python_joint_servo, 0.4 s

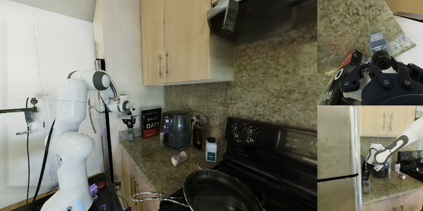R joints 29 11 13 -121 -5 148 3, 482 429 164, 22 19 -96, -65 76 0, 51. Camera 27 -647 530, 61 78 -14, 79 -61 -2
arm.servo_j([0.502, 0.187, 0.231, -2.104, -0.095, 2.587, 0.049])
arm.gripper.move(0.051)

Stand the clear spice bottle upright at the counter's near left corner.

arm.servo_j([0.519, 0.225, 0.220, -2.080, -0.136, 2.601, 0.105])
arm.gripper.move(0.010)
